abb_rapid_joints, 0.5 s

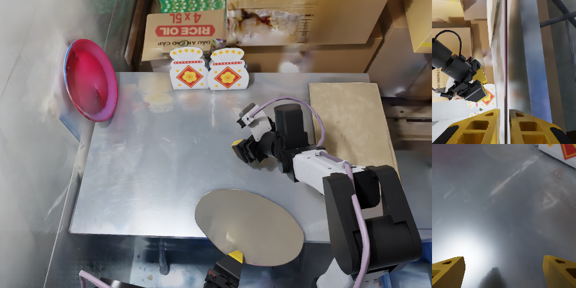R joints 11 102 48 9 -25 -23, 405 -74 55, 55 55 -63, 71 -71 0, 61. L joints -101 110 10 69 -66 61, 101 -45 40, 83 -53 -20, -18 10 -98, 6. Camera -12 -27 825, 46 4 -89, 1 -100 -4
T_ROB_R: MoveAbsJ [11.3,101.9,48.1,9.2,-25.3,-22.9], vmax, fine, tool0;
T_ROB_R: g_MoveTo 61.3;
T_ROB_L: MoveAbsJ [-101.4,110.4,10.0,69.4,-65.7,60.8], vmax, fine, tool0;
T_ROB_L: g_MoveTo 5.8;

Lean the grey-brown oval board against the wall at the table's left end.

T_ROB_R: g_MoveTo 60.9;
T_ROB_L: MoveAbsJ [-101.4,105.5,9.1,69.8,-67.5,66.7], vmax, fine, tool0;
T_ROB_L: g_MoveTo 0.0;
